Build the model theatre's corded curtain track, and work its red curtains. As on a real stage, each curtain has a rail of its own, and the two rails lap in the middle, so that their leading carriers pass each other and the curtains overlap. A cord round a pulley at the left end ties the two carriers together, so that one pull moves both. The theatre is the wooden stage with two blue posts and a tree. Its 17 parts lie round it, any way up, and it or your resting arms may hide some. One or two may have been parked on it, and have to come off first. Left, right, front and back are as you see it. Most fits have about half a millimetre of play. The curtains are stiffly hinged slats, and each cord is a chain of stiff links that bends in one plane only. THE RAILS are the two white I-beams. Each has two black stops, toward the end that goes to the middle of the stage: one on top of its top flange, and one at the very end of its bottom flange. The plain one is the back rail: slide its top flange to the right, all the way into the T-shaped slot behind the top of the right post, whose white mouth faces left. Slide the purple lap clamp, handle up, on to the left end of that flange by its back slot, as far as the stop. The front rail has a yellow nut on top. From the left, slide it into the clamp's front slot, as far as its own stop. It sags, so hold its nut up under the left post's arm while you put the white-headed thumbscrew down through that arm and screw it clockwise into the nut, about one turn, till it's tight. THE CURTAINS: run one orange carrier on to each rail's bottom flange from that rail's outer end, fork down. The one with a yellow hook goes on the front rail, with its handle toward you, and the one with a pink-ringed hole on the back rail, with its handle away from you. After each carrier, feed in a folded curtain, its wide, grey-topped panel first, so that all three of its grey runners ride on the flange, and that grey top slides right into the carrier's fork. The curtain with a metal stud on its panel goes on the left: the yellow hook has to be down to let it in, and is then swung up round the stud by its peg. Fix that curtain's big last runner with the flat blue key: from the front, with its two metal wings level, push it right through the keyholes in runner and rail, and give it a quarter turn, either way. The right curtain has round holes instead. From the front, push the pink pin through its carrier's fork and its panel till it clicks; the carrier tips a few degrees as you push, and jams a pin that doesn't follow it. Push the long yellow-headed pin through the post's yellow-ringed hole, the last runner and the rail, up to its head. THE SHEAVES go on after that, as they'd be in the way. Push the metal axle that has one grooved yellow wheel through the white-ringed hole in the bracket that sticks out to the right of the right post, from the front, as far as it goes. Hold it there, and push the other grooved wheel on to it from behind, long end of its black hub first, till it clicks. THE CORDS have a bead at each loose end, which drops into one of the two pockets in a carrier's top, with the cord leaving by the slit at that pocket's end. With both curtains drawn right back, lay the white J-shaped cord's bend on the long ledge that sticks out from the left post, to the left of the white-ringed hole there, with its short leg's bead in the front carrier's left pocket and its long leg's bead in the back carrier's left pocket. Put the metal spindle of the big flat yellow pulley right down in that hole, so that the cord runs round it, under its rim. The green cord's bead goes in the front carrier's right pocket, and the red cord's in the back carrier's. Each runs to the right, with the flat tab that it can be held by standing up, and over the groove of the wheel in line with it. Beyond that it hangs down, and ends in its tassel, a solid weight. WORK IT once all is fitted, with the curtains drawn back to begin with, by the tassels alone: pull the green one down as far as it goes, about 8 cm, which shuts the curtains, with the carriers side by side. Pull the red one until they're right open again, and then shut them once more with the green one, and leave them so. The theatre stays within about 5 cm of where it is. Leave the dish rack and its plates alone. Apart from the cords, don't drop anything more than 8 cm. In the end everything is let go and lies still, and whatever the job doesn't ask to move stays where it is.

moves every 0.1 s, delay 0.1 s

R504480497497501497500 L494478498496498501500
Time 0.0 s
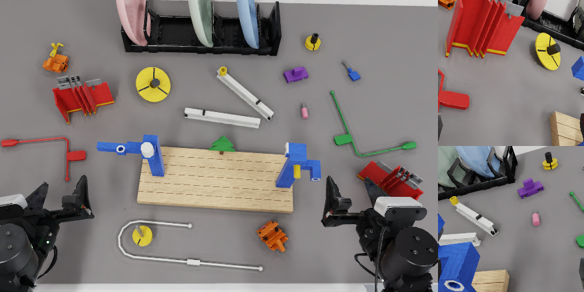C565 R570672314479529593594533511086 L436679311515533593591459500086

R509459494493503495500 L488456496493496503500
R513449489491504493500 L484445492490494504500
R516456485487505492500 L483452487487494504500
R518470482483506491500 L480465483483492504500
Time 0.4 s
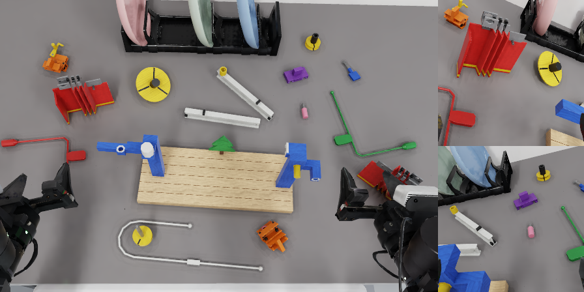C565 R573655311483536592596529506086 L431660310508540591592462508086

R520477481482506491500 L479473481481491505500
R521486481481507491500 L478483480479491505500
R519489481481506492500 L476487480480490505500
R519494481481506493500 L477492481480490504500
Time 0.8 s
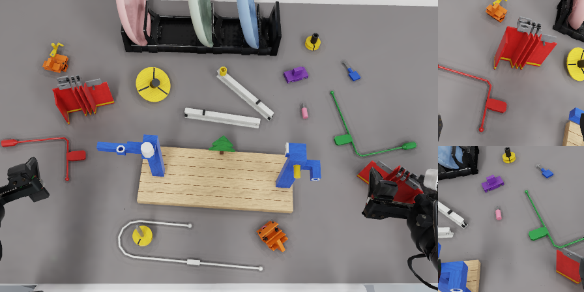C565 R580644305496555583598518493086 L424647304495559581592471527086

R520495481481507493500 L478494481480490504500
R517497481482506494500 L481496480481491504500
R515498483484505495500 L484497480484493503500
R512500485487504496500 L487498483487494502500
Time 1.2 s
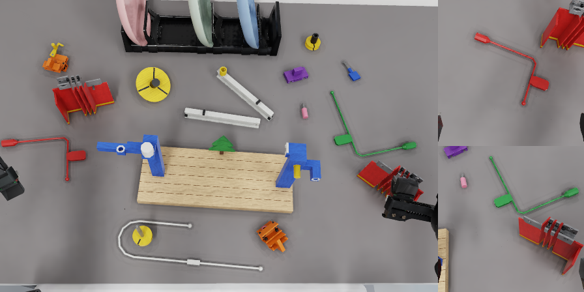C565 R587640299507571570598508482086 L416643299483575564588482543086

R506501490492502498500 L493500490492497501500
R505500491493501499500 L495500491493497501500
R505499492493502499500 L495498491493497501500
R503499492493501499500 L494498491493497501500
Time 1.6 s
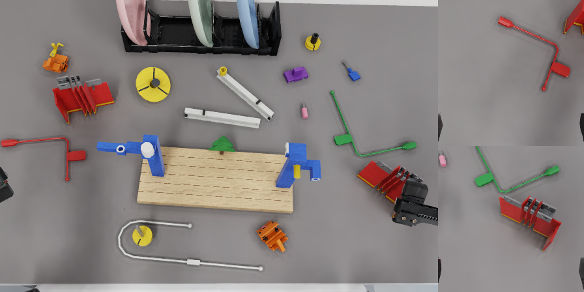C565 R589640296511578561598503478086 L413642295480581556586488549086

R503499492494501499500 L495499491493497500500
R504499492494502499500 L496499491494497500500
R504499492494502499500 L495498492494498501500
R504499492494502499500 L495498492494498501500
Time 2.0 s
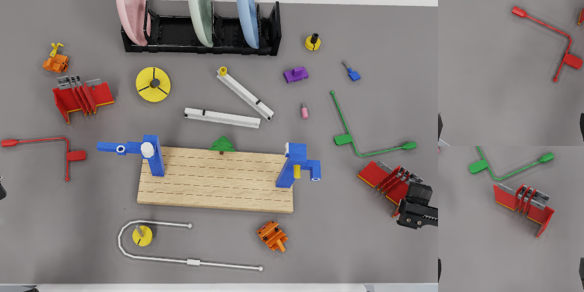C565 R590639293512582556597501477086 L412640292478584549584491553086

R503500495496501500500 L497500495496498501500
R502501497 L498501497
L499501498
hold
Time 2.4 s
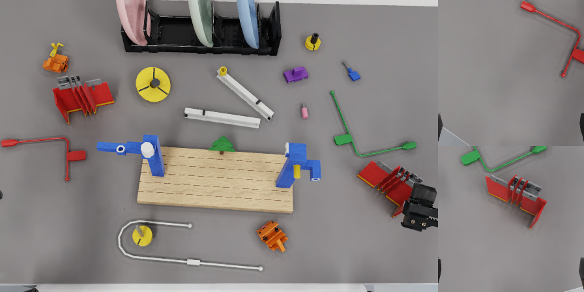C565 R591639292514584553597500476086 L411640291477586546584494554086

hold
hold
hold
hold
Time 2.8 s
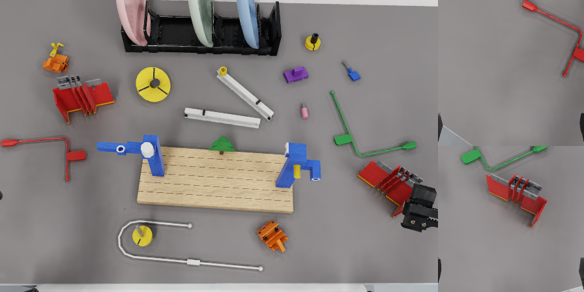C565 R591639292513584552597500476086 L411640291476586545584495554086

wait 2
R499498515502497500500 L504496510501506501500
R498496530504494501500 L508492519502512502500
R499495533505494501500 L508492521503512502500
R497495534506493501500 L510491522504513502500
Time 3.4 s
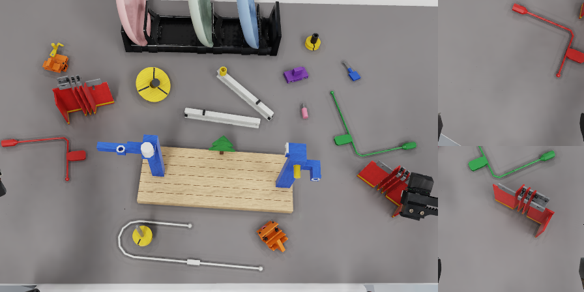C565 R591639298510584554598501480086 L413639295479585547588495548086

R495495537506492501500 L513490524505515503500
R495495534505493501500 L512491522505514503500
R493496534505493501500 L514490521504514502500
R491496536506492501500 L516489523505515502500
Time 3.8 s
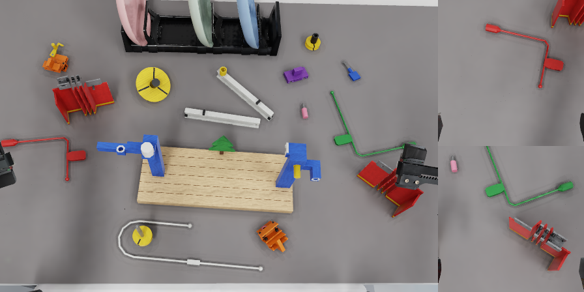C565 R589638310504581558599504488086 L416636302484583554595497532086

R492496533506493501500 L515491521505513502500
R491497532506493501500 L516491519505513502500
R490497530505493501500 L517490518504513502500
R490498528505493501500 L516490517504512502500
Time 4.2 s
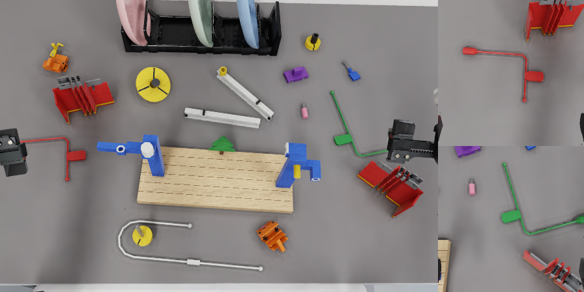C565 R586637322497578563600506498086 L422633308491580560599499516086

R492497521504495501500 L512493513504509502500
R496497512503498501500 L511494511504508501500
R498498505 L511494511503508501500
R499498502 L511494510503507501500
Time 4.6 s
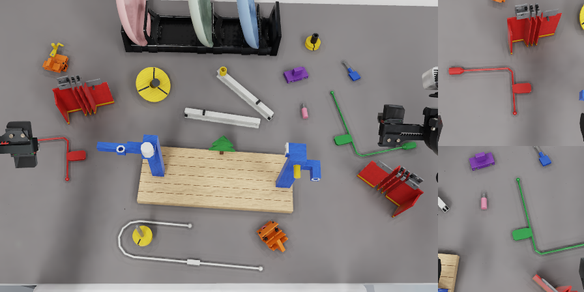C565 R584638329493576564600507503086 L426631313496577563600501506086

R499498502 L510495508503506501500
R499499502 L508495507502505500500
R499499502 L507495507502505500500
L508496507502505500500
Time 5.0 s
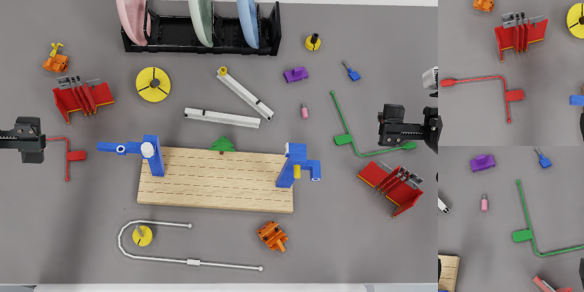C565 R584637329493576565600507503086 L429630315499576565600502499086

L508495507503506500500
L506496506502504500500
L504497504502503500500
L503498502
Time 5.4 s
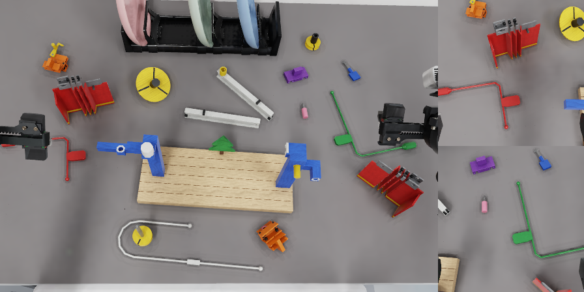C565 R584637329493575565600507504086 L430629317501575566600503495086

L502498502
L502499502
L502500502
L501500501
